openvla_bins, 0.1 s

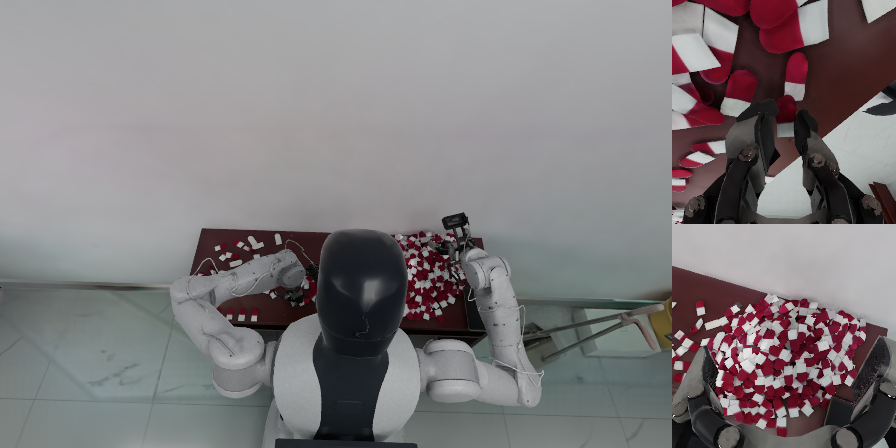R 365 45 1267, -22 -37 90, 96 -23 14, 120. L -148 287 1433, 3 60 80, 54 67 -51, 14. Camera 1403, 3 -53 -85

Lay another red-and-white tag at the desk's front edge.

128 128 128 128 128 128 255 127 128 128 128 127 127 0
